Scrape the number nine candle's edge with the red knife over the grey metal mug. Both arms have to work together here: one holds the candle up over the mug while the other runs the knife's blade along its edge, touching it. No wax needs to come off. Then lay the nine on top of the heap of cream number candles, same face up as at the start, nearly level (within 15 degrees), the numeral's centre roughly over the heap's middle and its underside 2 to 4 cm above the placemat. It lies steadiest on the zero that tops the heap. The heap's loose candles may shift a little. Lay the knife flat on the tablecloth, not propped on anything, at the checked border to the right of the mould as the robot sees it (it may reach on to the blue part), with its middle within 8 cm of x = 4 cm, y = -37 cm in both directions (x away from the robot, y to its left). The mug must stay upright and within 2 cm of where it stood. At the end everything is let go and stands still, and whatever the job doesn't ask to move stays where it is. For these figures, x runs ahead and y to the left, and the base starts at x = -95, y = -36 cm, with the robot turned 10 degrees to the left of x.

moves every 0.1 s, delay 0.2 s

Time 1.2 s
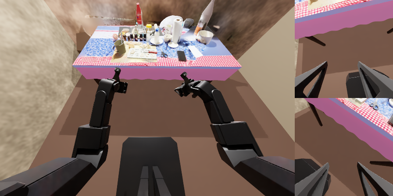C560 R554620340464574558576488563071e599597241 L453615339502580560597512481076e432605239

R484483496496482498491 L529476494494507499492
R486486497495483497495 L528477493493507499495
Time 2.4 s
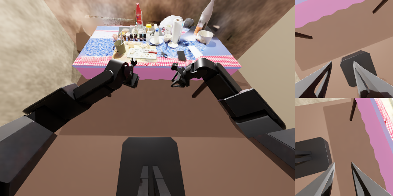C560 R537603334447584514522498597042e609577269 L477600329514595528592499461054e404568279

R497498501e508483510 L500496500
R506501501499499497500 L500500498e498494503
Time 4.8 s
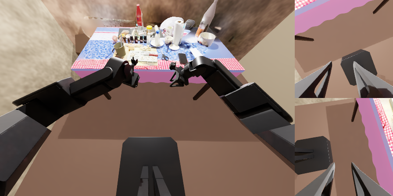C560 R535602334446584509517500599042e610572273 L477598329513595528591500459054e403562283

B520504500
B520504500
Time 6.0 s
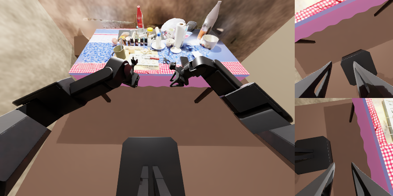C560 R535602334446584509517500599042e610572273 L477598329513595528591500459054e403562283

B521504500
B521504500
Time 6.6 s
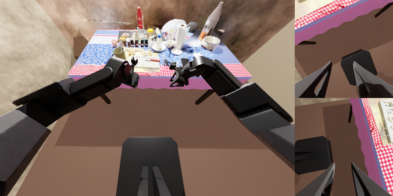C560 R535602334446584509517500599042e610572273 L477598329513595528591500459054e403562283

B521503500
B521504500
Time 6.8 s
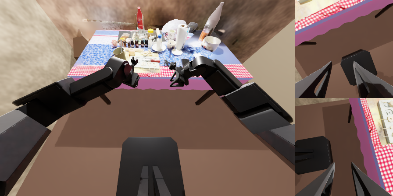C560 R535602334446584509517500599042e610572273 L477598329513595528591500459054e403562283

B521504500
B521504500
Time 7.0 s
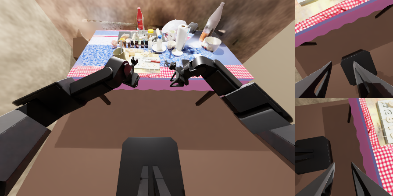C560 R535602334446584509517500599042e610572273 L477598329513595528591500459054e403562283

B521504500
B521504500
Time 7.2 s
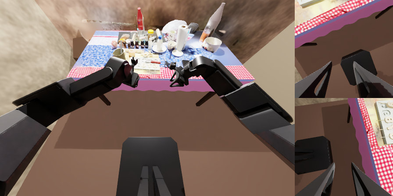C560 R535602334446584509517500599042e610572273 L477598329513595528591500459054e403562283

B521504500
B521504500
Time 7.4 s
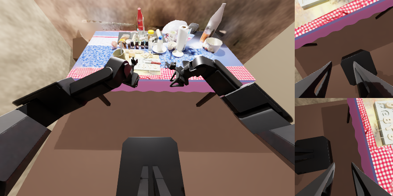C560 R535602334446584509517500599042e610572273 L477598329513595528591500459054e403562283

B521504500
B521503500
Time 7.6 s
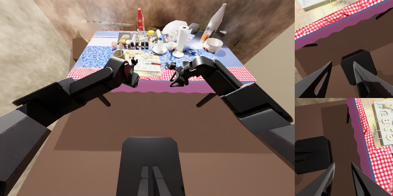C560 R535602334446584509517500599042e610572273 L477598329513595528591500459054e403562283

B521503500
B520503500
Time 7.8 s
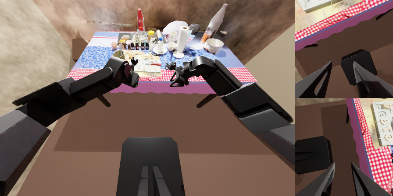C560 R535602334446584509517500599042e610572273 L477598329513595528591500459054e403562283

B520504500
B520504500
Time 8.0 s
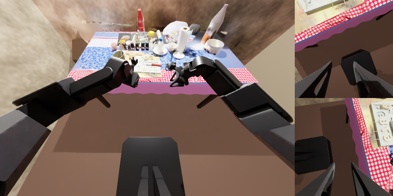C560 R535602334446584509517500599042e610572273 L477598329513595528591500459054e403562283

B521504500
B521504500
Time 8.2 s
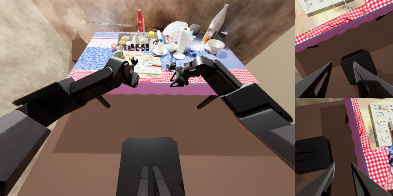C560 R535602334446584509517500599042e610572273 L477598329513595528591500459054e403562283

B521504500
B521504500
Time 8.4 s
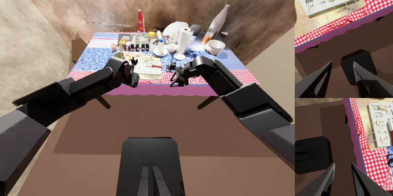C560 R535602334446584509517500599042e610572273 L477598329513595528591500459054e403562283

B521504500
B521504500
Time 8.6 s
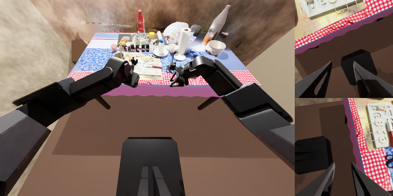C560 R535602334446584509517500599042e610572273 L477598329513595528591500459054e403562283

B521503500
B521503500
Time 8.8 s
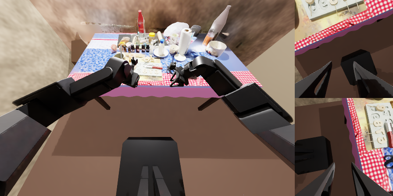C560 R535602334446584509517500599042e610572273 L477598329513595528591500459054e403562283

B521503500
B521504500
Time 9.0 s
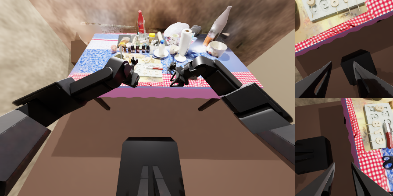C560 R535602334446584509517500599042e610572273 L477598329513595528591500459054e403562283

B521504500
B521504500
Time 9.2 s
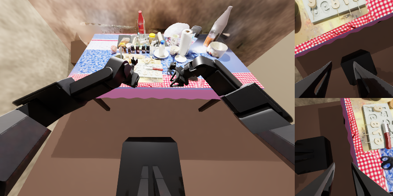C560 R535602334446584509517500599042e610572273 L477598329513595528591500459054e403562283

B521504500
B520504500
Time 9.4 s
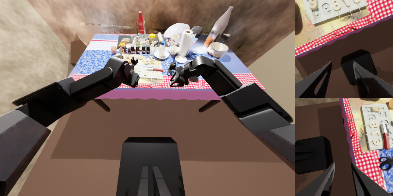C560 R535602334446584509517500599042e610572273 L477598329513595528591500459054e403562283

B520504500
B520504500
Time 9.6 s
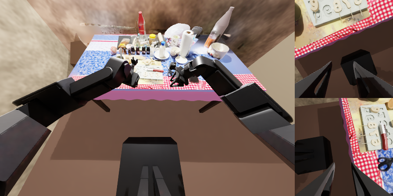C560 R535602334446584509517500599042e610572273 L477598329513595528591500459054e403562283

B521504500
B521503500
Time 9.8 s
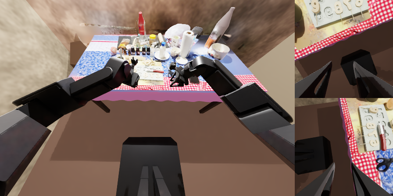C560 R535602334446584509517500599042e610572273 L477598329513595528591500459054e403562283

B521503500
B521503500
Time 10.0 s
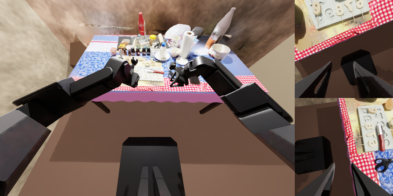C560 R535602334446584509517500599042e611572273 L477598329513595528591500459054e403562283

B521504500
B521504500
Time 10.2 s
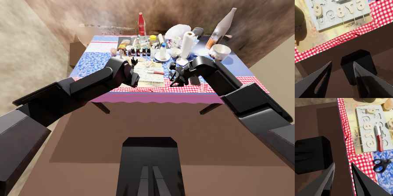C560 R535602334446584509517500599042e610572273 L477598329513595528591500459054e403562283

B521504500
B521504500
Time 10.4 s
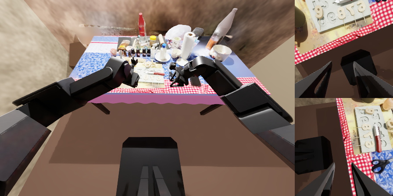C560 R535602334446584509517500599042e610572273 L477598329513595528591500459054e403562283

B521504500
B521504500
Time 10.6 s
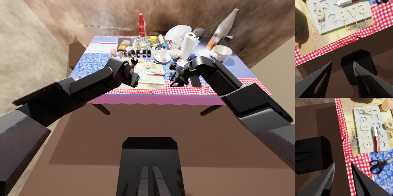C560 R535602334446584509517500599042e610572273 L477598329513595528591500459054e403562283

B521504500
B521504500
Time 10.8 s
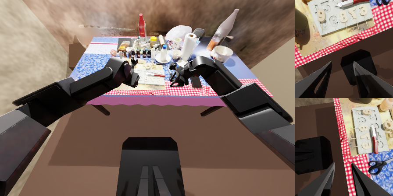C560 R535602334446584509517500599042e610572273 L477598329513595528591500459054e403562283

B521504500
B520503500
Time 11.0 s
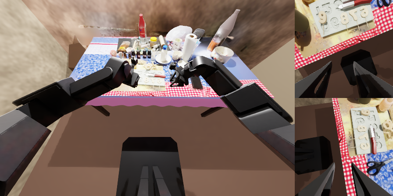C560 R535602334446584509517500599042e610572273 L477598329513595528591500459054e403562283

B520503500
B520503500
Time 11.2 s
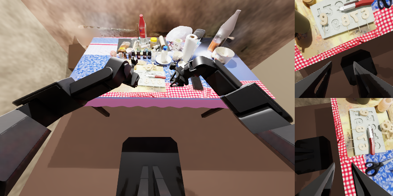C560 R535602334446584509517500599042e610572273 L477598329513595528591500459054e403562283

B521504500
B521504500
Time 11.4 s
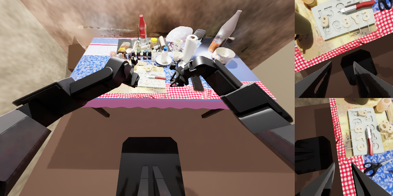C560 R535602334446584509517500599042e610572273 L477598329513595528591500459054e403562283

B521504500
B521504500
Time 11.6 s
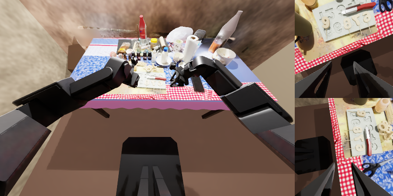C560 R535602334446584509517500599042e610572273 L477598329513595528591500459054e403562283

B521504500
B521504500
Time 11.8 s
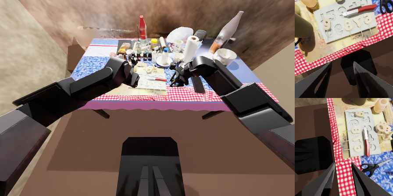C560 R535602334446584509517500599042e610572273 L477598329513595528591500459054e403562283

B521504500
B521504500
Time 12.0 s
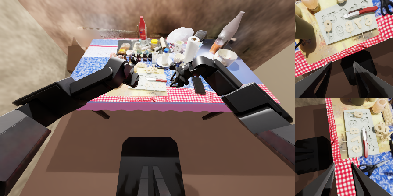C560 R535602334446584509517500599042e610572273 L477598329513595528591500459054e403562283

B521503500
B520503500
